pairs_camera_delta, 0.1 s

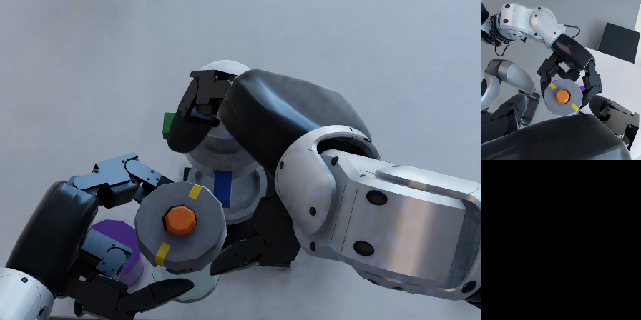R -26 24 638, -60 51 62, -32 -86 40, 78, tips -19 28 128, -21 118 126, -50 35 57. L -44 60 710, 97 9 23, -3 -88 48, 52, tips 9 49 127, 11 111 135, 44 38 56. Camera 863, 0 -46 -89

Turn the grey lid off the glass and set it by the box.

R: position x=+13 y=-5 z=+9 rotation rx=-1.6 ry=+3.4 rz=+2.5 grip=+8 thumb thumb_x=+0 thumb_y=+0 thumb_z=+0 | L: position x=+2 y=+0 z=+1 rotation rx=-0.2 ry=-0.2 rz=-0.3 grip=-44 thumb thumb_x=+0 thumb_y=+0 thumb_z=+0
